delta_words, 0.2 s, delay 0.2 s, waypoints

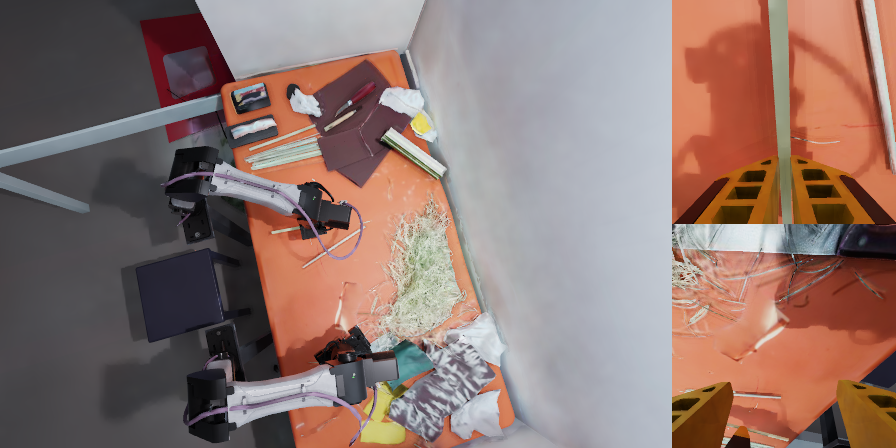R 11 942 -120, -6 98 19, -82 6 -57, 67. L -67 1024 193, -1 100 1, 19 1 -98, 6. Camera 1067, 0 98 19, 100 0 0

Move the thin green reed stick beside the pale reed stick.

R right 0 cw 1 open 1 L right 6 down 39 near 2 ccw 2 close 6
